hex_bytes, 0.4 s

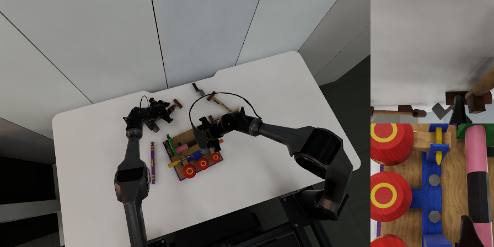R 65 815 193, -47 88 -6, -43 -17 89, 45. L -72 889 365, 52 71 47, -67 -1 75, 30. Camera 916, 0 95 31, 100 0 0

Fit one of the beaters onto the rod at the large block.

8008008008008008008C87FE8027F9800800800B07
